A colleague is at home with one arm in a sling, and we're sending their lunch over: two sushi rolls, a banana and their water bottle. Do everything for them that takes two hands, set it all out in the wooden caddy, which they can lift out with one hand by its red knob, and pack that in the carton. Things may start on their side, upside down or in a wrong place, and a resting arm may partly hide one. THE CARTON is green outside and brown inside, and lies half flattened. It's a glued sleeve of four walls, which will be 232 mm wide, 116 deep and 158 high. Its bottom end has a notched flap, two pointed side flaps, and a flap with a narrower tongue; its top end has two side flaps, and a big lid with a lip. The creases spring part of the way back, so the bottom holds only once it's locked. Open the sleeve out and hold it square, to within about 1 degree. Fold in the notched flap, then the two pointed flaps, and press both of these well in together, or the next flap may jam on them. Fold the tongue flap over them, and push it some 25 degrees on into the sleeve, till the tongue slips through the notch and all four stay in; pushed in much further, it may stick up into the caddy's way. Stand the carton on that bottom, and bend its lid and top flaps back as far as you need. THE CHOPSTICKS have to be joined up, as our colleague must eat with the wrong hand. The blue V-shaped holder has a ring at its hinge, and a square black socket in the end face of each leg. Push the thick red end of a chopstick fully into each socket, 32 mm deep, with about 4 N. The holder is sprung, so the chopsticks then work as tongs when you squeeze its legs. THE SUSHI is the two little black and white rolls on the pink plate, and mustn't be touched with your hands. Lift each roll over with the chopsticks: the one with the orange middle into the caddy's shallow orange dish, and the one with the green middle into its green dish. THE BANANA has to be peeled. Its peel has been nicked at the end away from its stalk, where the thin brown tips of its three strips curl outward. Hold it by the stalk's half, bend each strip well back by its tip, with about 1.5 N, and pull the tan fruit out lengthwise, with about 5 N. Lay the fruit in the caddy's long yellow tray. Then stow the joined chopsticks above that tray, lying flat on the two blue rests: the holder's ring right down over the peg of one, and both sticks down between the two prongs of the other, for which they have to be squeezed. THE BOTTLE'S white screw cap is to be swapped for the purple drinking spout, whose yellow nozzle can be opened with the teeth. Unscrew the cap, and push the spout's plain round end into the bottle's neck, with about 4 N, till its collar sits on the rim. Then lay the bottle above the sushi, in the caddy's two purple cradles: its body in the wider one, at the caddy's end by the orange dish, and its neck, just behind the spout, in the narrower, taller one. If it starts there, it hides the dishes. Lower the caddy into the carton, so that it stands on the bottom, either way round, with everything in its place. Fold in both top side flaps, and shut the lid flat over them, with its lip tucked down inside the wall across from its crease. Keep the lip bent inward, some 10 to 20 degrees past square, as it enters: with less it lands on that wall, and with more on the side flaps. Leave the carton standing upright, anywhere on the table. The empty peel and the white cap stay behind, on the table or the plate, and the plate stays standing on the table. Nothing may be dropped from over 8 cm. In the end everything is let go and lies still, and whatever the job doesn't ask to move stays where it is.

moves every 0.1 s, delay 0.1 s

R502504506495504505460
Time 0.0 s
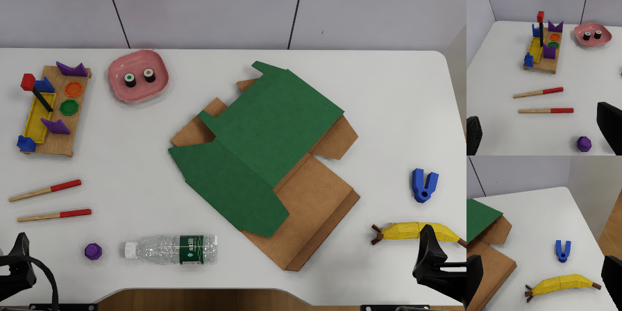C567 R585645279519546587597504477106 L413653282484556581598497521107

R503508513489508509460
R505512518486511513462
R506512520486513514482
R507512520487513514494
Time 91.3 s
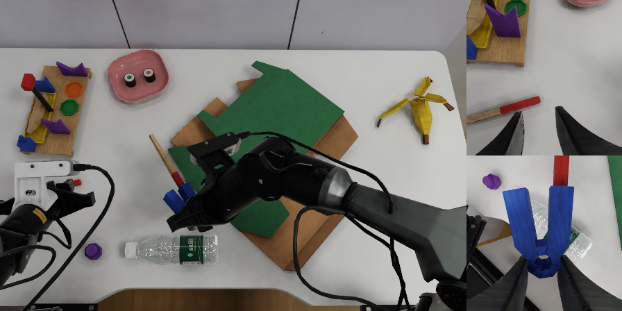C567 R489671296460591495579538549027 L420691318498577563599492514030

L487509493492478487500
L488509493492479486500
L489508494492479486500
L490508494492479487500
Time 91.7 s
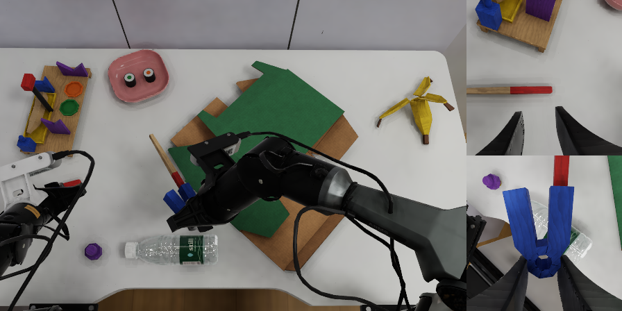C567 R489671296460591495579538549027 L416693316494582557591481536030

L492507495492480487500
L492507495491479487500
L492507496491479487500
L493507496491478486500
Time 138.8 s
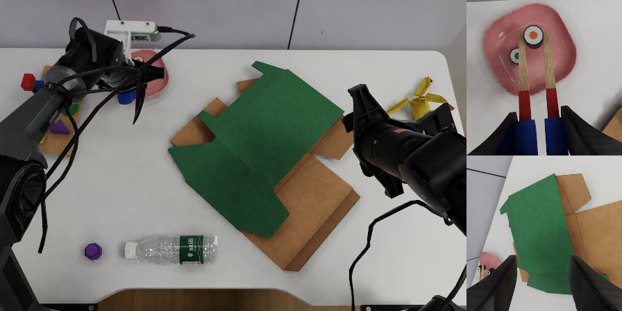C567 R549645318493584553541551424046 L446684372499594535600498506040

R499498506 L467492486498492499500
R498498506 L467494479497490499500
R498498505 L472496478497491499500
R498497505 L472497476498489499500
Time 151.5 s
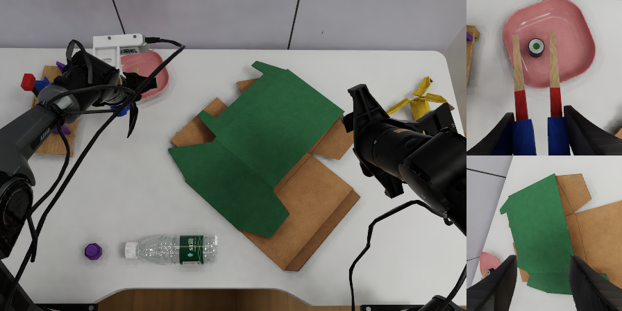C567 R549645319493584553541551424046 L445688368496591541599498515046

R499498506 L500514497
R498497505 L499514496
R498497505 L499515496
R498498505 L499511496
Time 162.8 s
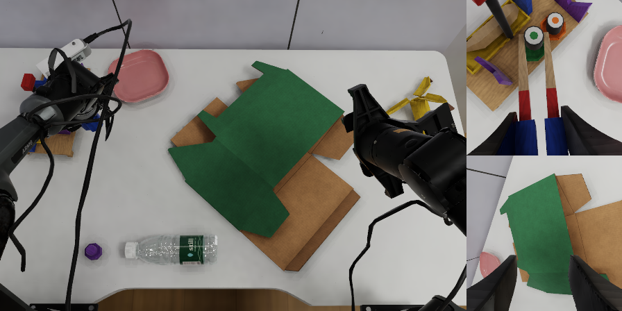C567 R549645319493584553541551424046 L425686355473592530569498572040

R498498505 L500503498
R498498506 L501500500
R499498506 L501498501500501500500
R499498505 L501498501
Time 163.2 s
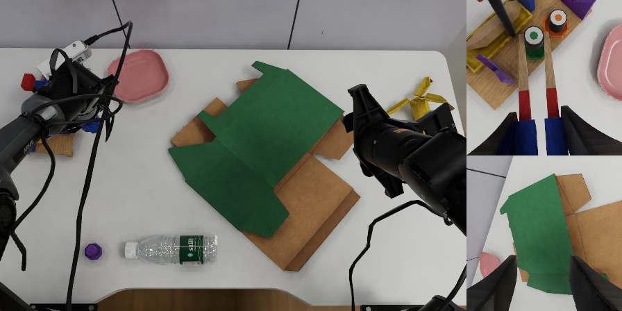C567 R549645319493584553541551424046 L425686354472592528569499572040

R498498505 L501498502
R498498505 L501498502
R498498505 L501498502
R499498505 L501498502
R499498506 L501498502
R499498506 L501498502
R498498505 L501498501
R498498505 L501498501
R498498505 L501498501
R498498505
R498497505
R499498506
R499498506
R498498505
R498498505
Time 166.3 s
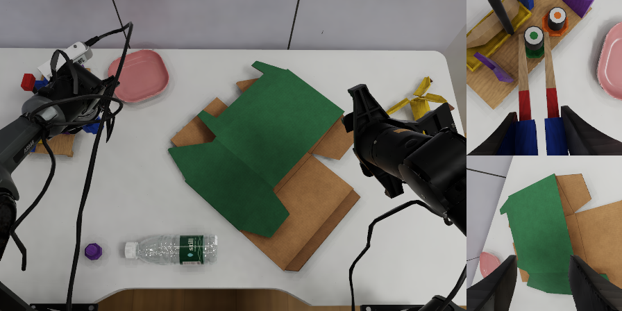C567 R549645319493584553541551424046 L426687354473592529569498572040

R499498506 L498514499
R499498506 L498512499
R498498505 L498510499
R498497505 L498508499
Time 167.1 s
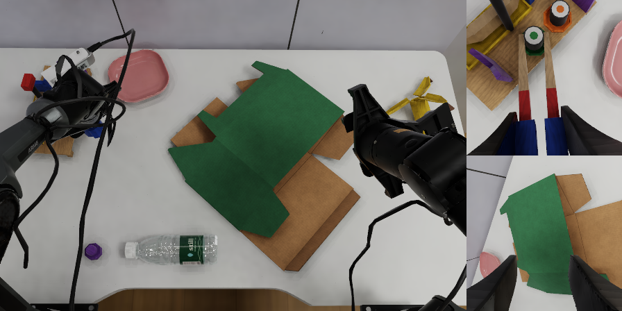C567 R549645319493584553541551424046 L425691354472592529570499572040

R498497505
R498498505
R498498506
R498498505
R499498505
R499497506
R499498506
R498498505
R498497505
R498498505
R498498506
R498498505
R499498505
R499498506
R499498506
R498497505
R498498505
R498498505
R498498506 L500500500500499500505
R498498505 L500500500500500500505
R498497505
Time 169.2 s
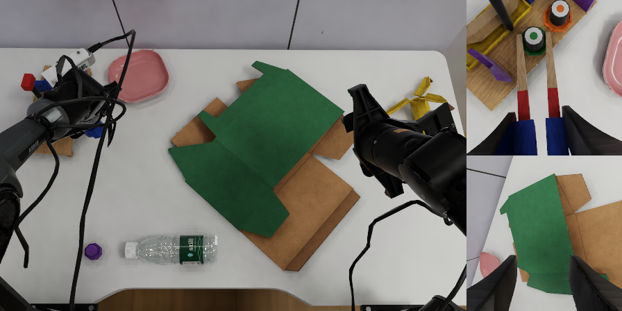C567 R549645319493584553541551424046 L425691354472592529570499572044

R499498506
R499498506
R498498505
R498498505 L500490500
R498498505 L500480500
R499498506 L497470506504501500500
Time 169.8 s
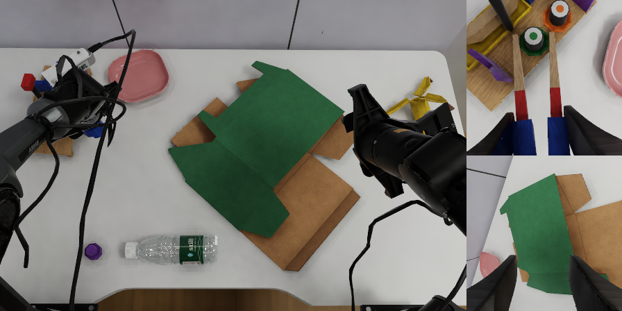C567 R549645319493584553541551424046 L426690355473592529571499571045

R498498505 L495463510507501500500
R498498505 L490462521512504500500
R498498505 L486464529516507500500
R498498506 L481464532519510501500
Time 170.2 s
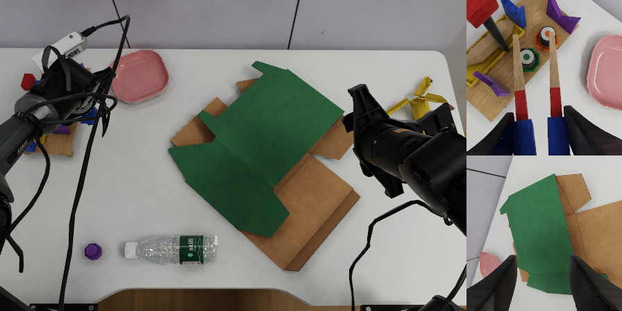C567 R549645319493584553541551424046 L423680360474589538573493568045

R499498506 L481460535522512502500
R499498505 L476458530523511502500
R498498505 L472458525523510502500
R498498505 L467463515521508502500
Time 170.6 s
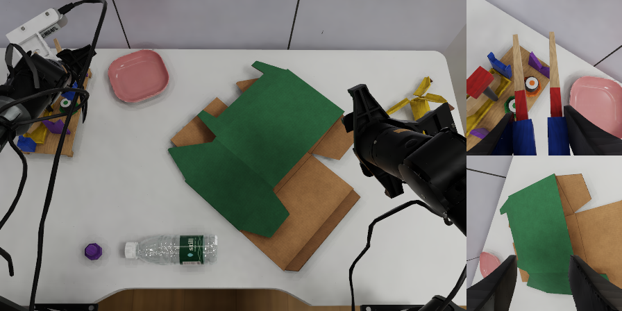C567 R549645319493584553541551424046 L415669370478576561581479555045

R498498505 L464467507519506502500
R499498506 L465471502516504502500
R499498506 L464476496514503503500
R498497505 L463481491513502503500
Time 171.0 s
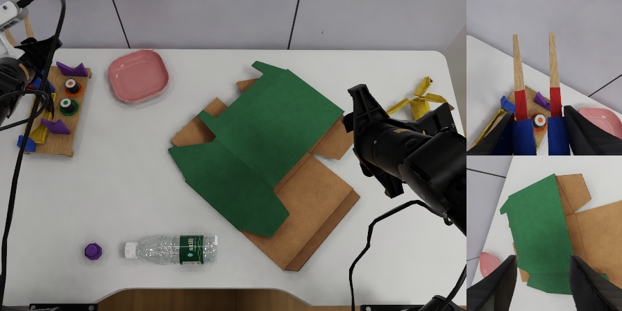C567 R549645319493584553541551424046 L402661372480564574584473546045

R498497505 L462485488513501503500
R498498505 L464494486510502505500
R499498506 L465501484508504507500
R499498506 L470504485506506509500
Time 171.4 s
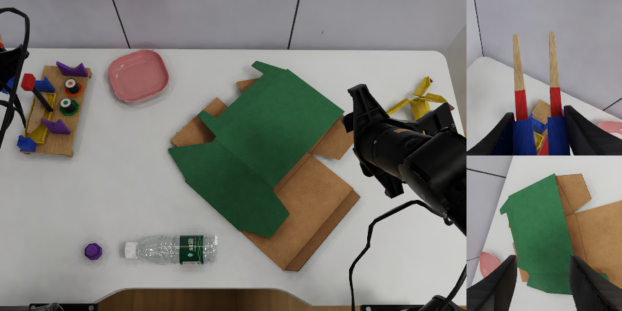C567 R549645319493584553541551424046 L391661367478556580586473543045

R498498505 L481513489503511511500
R498497505 L491520492500515512500
R498498505 L502529496497518512500
R498498506 L510535498495520511500
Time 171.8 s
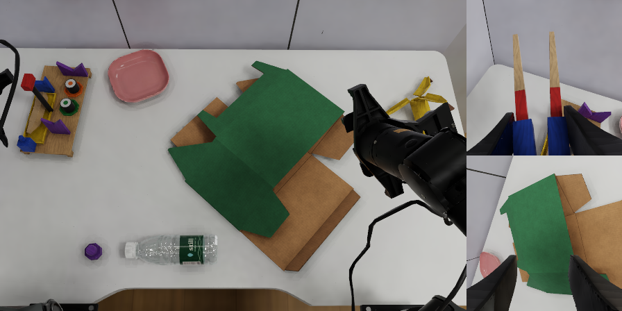C567 R549645319493584553541551424046 L384668363482553583594485530045

R498498505 L515534498494520509500
R499497505 L516528498495518506500
R498498506 L515523498496514504500
R499498506 L513518498497511503500
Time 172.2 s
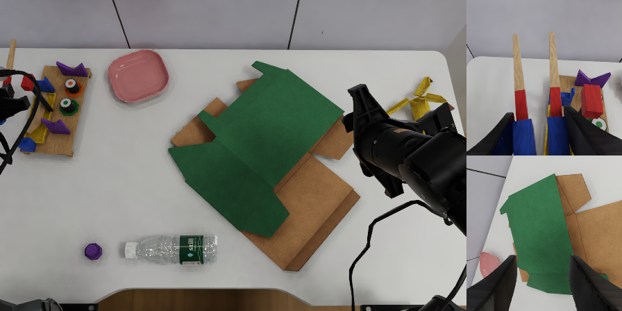C567 R549645319493584553541551424046 L389679362495558581599495510045

R499498505 L511515498498509502500
R498498505 L509512498498508501500
R498498505 L507509498499506500500
R498498505 L507508498499505500500
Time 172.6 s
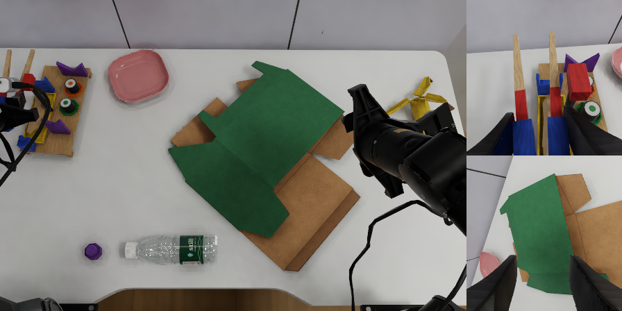C567 R549645319493584553541551424046 L392683361501560580600498500045

R499497506 L506507499499504500500
R499497506 L506508499499504500500
R498498505 L506508498499504500500
R498498505 L505505499
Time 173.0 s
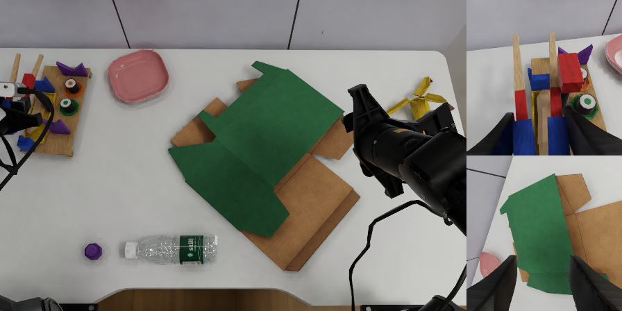C567 R549645319493584553541551424046 L393685360504561579600499496045

R498498505 L503502499500501499460
R498497506 L503501499500501499460
R498498506 L502501499500500499467
R499498505 L502501500500500498467
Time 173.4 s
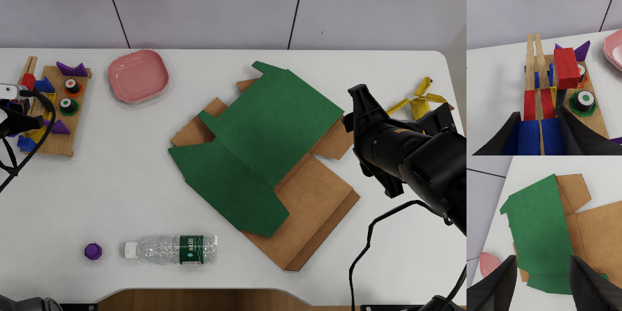C567 R549645319493584553541551424046 L394686360505562578600500494034

R499498505 L502500500500500498467
R498498505
R498498505
R499498505
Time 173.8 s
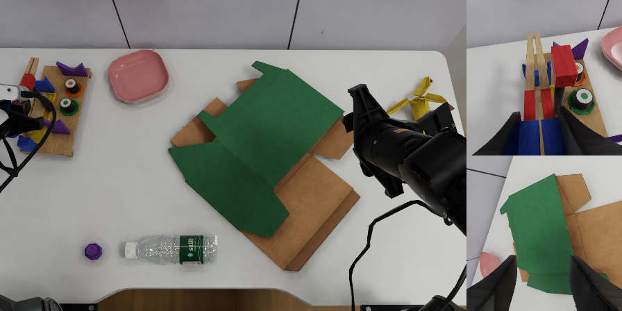C567 R549645319493584553541551424046 L394687360506563578600500493034

R499498505
R498498506
R498498505
R498498505
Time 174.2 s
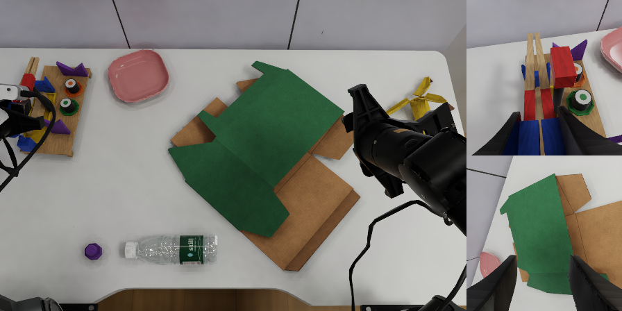C567 R549645319493584553541551424046 L394686360506562578600499493034

R499498505
R499498505
R499498506
R498498505
R498498505
R498498505
R499498506
R499498506
R498498505
R498498505
R498497505
R498498505
R498498505
R499498506
R499498505
R498498505
R498498505
R498498505
R499498506 L500504501
R499498506 L500507501
R498498505 L500509501
R498498505 L500509501
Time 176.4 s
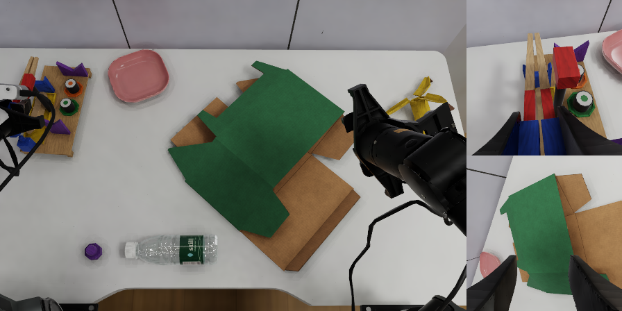C567 R549645319493584553541551424046 L394687360506562578600498494034

R498498505 L501510500500500500490
R498498505 L501511500
R498498505 L501508499
R499498505 L502505499
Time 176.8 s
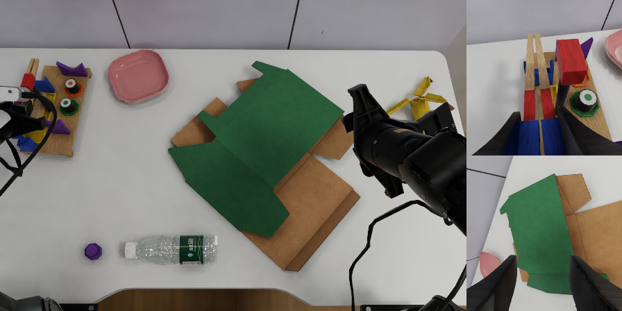C567 R549645319493584553541551424046 L394690361505561579600498495034

R499498506 L502503499
R499498506 L502503499
R498498505 L502503499
R498498505 L502503499
R498498505 L502502499
R498498505 L502502499
R498498505 L502502499
R499498506 L502502499
R499498506 L502502499
R498498505 L502502499
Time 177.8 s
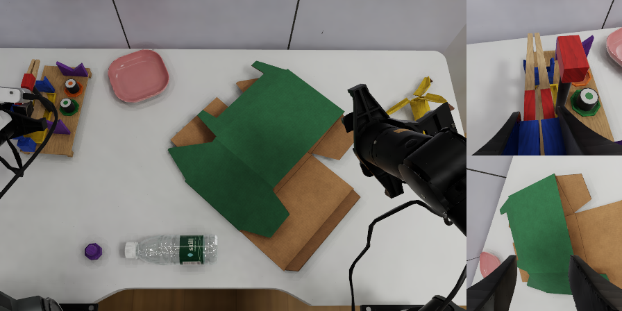C567 R549645319493584553541551424046 L394690361505561579600498495034

R498498505 L502502499
R498498505 L501501499
R498498505
R498498505
R499498506
R499498505
R498498505
R498498505
R498498505
R499498506
R499498506
R498498505
R498498505
R498498505 L501501500
R499498505 L502501500
R498498506
R499498506
R498498505
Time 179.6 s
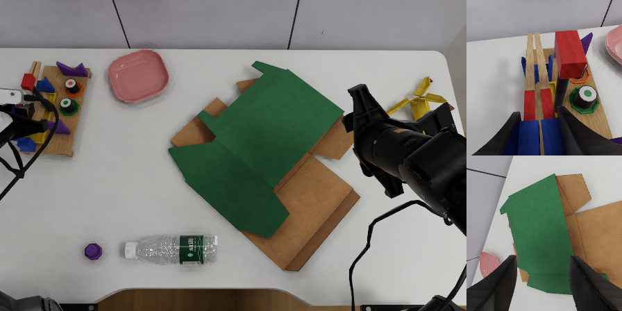C567 R549645319493584553541551424046 L394691360506562578600498495034

R498498505
R498498505
R499498506
R499498506
R498498505
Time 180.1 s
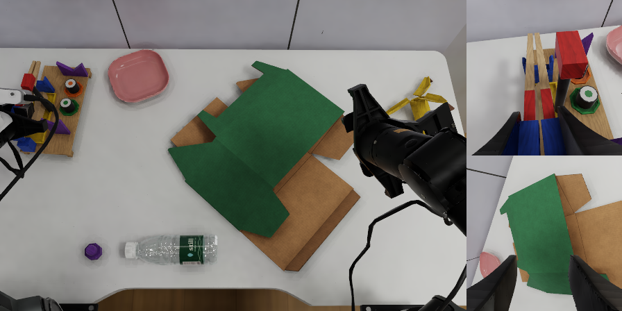C567 R549645319493584553541551424046 L394691360505562578600498495034

R498498505
R498498505
R498498505
R498498505
R499498506
R499498506
R498498505
R498498505
R498498505
R499498505
R498498505
R498498505
R499498506
R499498506
R499498505
R498498505
R498498505
R498498505 L500500499
R498498505
R498498505
R498498505
R498498505
R498498505
R498498505
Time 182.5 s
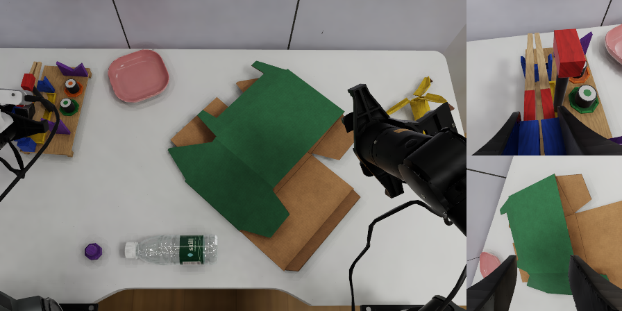C567 R549645319493584554541551425046 L394691360506562578600498495034

R498498504
R499499503
hold
hold
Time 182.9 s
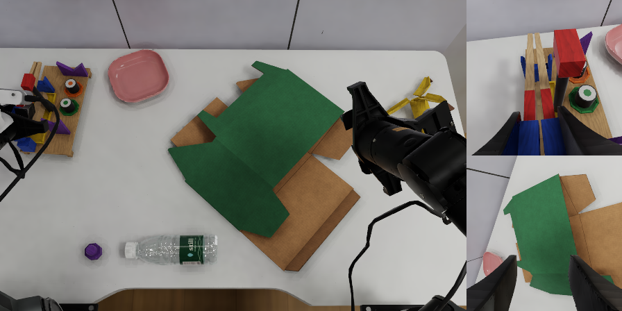C567 R549645320492583555541553425046 L394691360506562578600498495034

hold
L500501500
L500504500
L500506500
L500508501
L500510501
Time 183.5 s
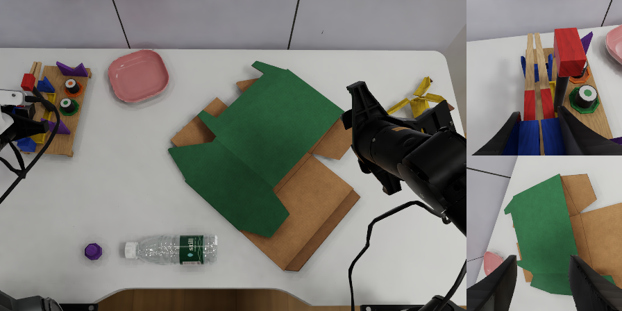C567 R549645320492583555541553426046 L394692360505562579600498495034

L500510500
L501509500
L501510500
L501511500
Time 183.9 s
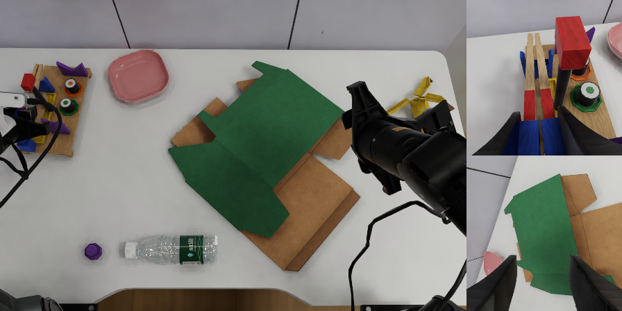C567 R549645320492583555541553426046 L394694360505562579600498495034

L501510500
L501507500
L501504500
L501502500
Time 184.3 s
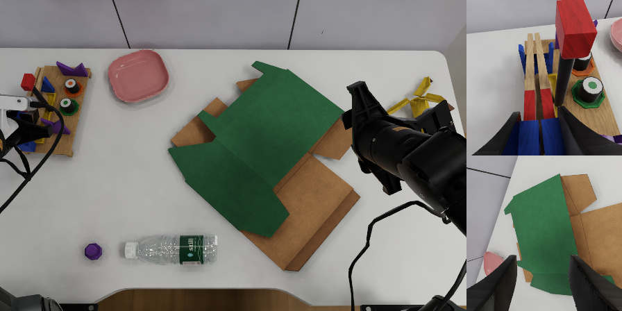C567 R549645320492583555541553426046 L394696360505562579600498495034

L501502500
L501502500
L501502500
L501502500
L501502500
L501502500
L501502500
L501502500
L501502500
L501502500
L500502500
hold
L500502500
hold
L500502500
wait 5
L500502500499501500517
L500501500499500500517
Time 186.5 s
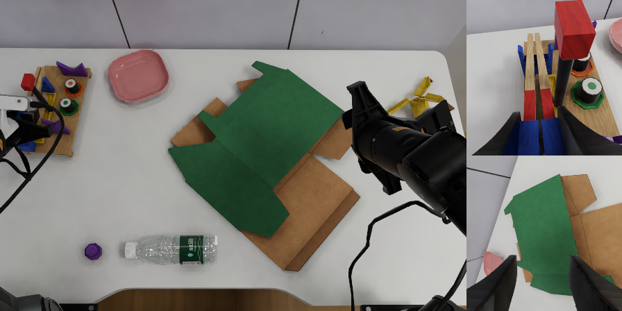C567 R549645320492583555541553426046 L394696360505561579600498495035

L500501500499500500514
L499498500
L499497501
L499497501
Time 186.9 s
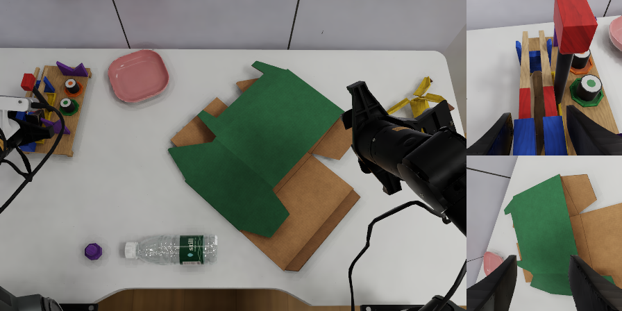C567 R549645320492583555541553426046 L395698360506562578600497495050

L499497501
L499487498
L499477495
L503466493500501504534
L507460492501501507534
L519465488500501512520
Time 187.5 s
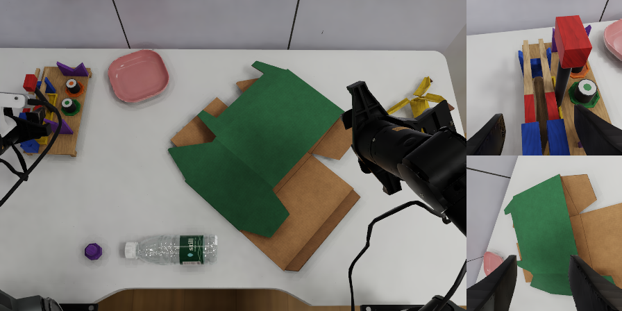C567 R549645320492583555541553426046 L395692359506562578600498494073

L529472484498502515500
L531480482497502517500
L528486477495502515500
L527492471493503513500
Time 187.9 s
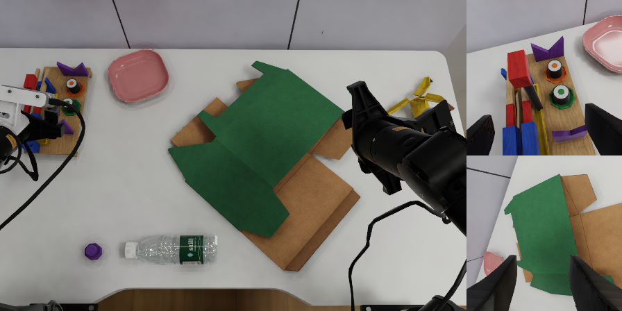C567 R549645320492583555541553426046 L407683354499564577598515489084

L527495467491503511500
L519497474493502509500
L518500473492504507500
L520503470490506506500
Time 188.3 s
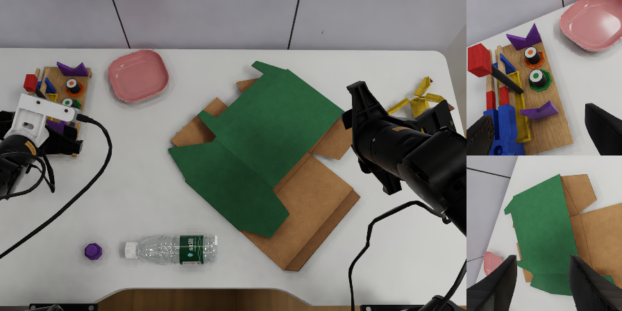C567 R549645320492583555541553426046 L415683346496571571596523482084

L524505466488507506500
L525507464487509505500
L525509463486511504500
L523508467487511503500
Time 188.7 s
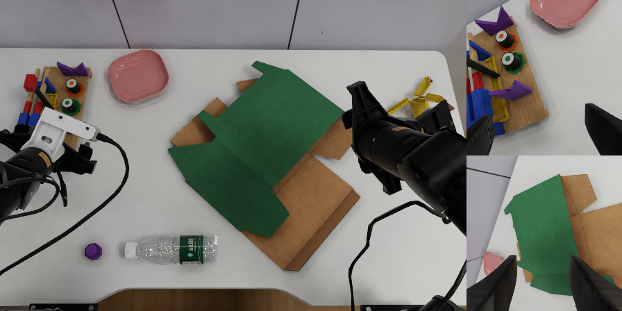C567 R549645320492583555541553426046 L423685337497578562592526472084

L525508467487512501500
L527508466487514501500
L522507471490512501500
L524507470489513500500
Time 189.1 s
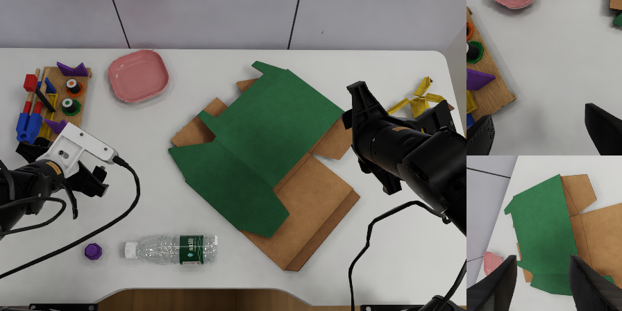C567 R549645320492583555541553426046 L432689326505587549586522453084

L526507468488515500500
L521505474491512500500
L523504474490514499500
L527504472489516498500
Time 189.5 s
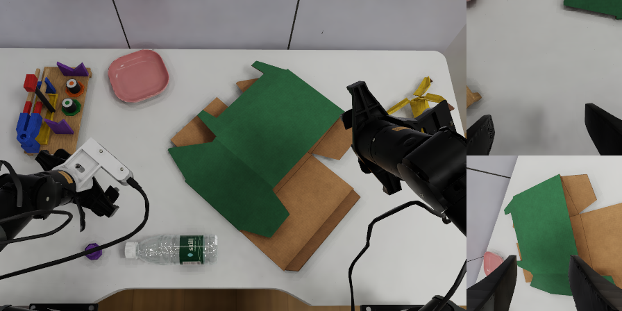C567 R549645320492583555541553426046 L439691319511591539579516441084

L532504469488520498500
L534502470488522497500
L534501473489522497500
L534501474489523496500
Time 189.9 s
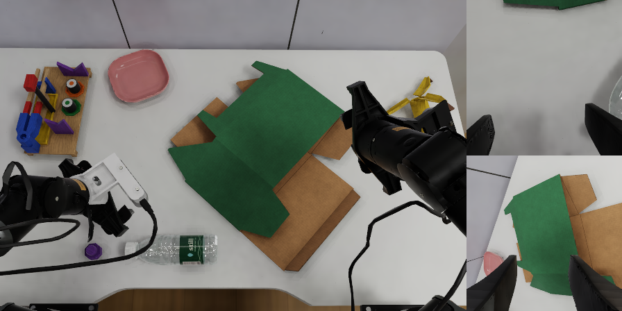C567 R549645320492583555541553426046 L450693308521595522563504422084

L534501474489523496500
L534500475489523495500
L535500476490523494500
L535499477491524494500
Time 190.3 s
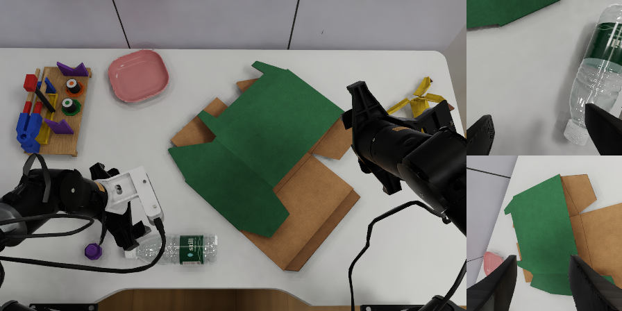C567 R549645320492583555541553426046 L461693301529596506542493410084

L533498478491523494500
L529498480492520494500
L524497483494516495500
L515497488496511496500
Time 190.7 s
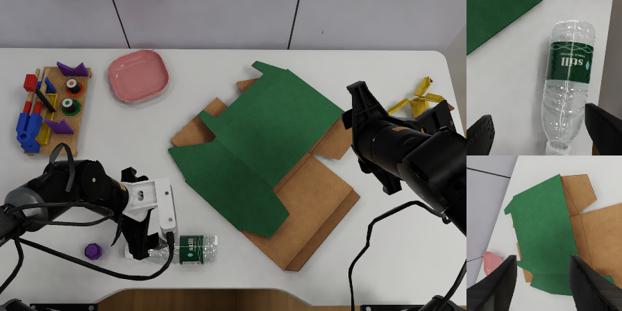C567 R549645320492583555541553426046 L469694296534594493523485404084

L512497489496509496500
L512497490496508497500
L512497490496508497500
L511496490497508497500
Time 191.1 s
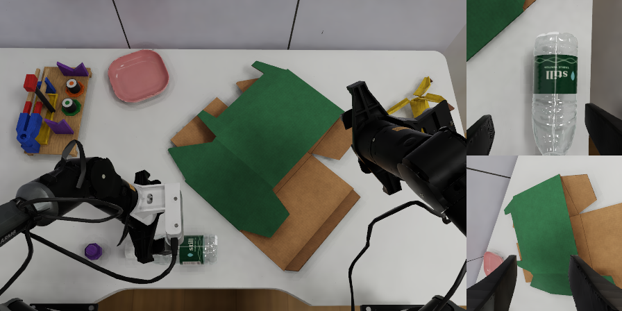C567 R549645320492583555541553426046 L473694294536593487513481403084

L510496490497507497500
L510496491497507497500
L510497491496507497500
L508497492497506497500
